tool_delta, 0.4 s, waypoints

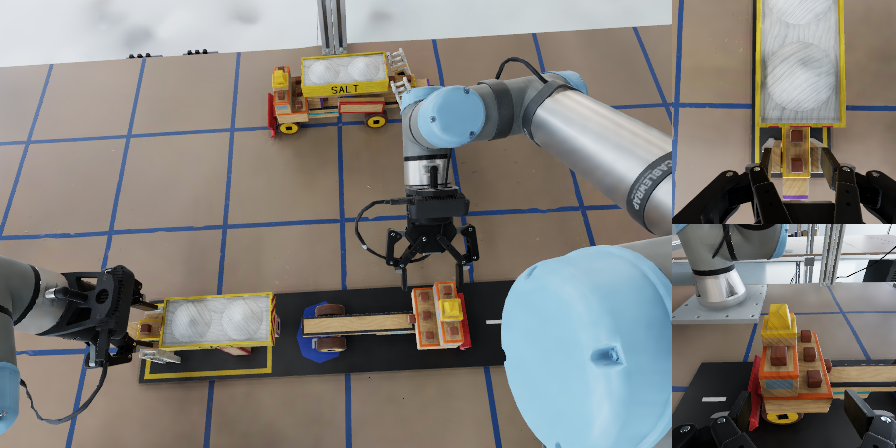R 121 718 187, 3 52 -85, -100 0 -4, 88. L -336 669 121, 25 97 1, 4 0 -100, 54. Camera 807, -5 92 40, 100 6 0

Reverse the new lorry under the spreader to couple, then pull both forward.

R500500508500500500499 L498501509500500500501
